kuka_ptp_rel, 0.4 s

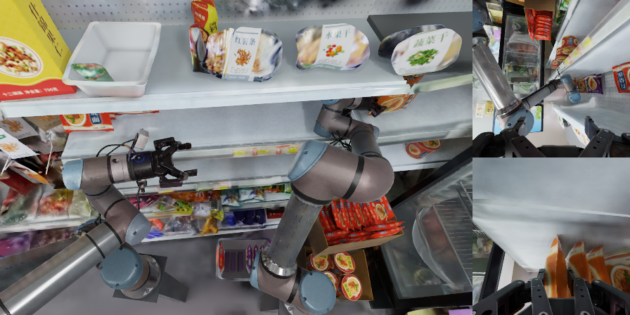R joints 74 -59 89 -173 -136 29, 718 -579 1267, 33 -85 -41, 93 36 0, 37. L joints 56 -129 144 -184 -124 7, 280 102 1415, 37 -92 -14, 93 38 0, 87. Camera -89 -44 2042, 52 4 -85, 11 -99 3

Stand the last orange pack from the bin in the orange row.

R: PTP_REL {A1 0.51, A2 -0.45, A3 0.60, A4 0.14, A5 -0.42, A6 0.44}
R: GRIP(50.7)
L: PTP_REL {A1 0.00, A2 0.00, A3 0.00, A4 0.05, A5 -0.02, A6 0.00}
L: GRIP(87.2)
